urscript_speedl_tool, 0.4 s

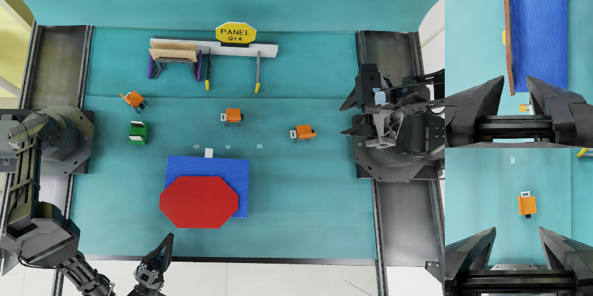R 276 648 213, -48 88 1, 3 1 100, 49. L -129 793 -53, 50 -1 86, -2 100 3, 25. Camera 869, 0 97 22, 100 0 0

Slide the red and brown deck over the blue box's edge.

speedl(in_tool([-0.001, 0.000, 0.001, 0.00, 0.00, 0.01]), a=5) # right
rq_move(68) # right
speedl(in_tool([-0.002, -0.018, 0.033, -0.02, 0.01, -0.07]), a=5) # left
rq_move(158) # left
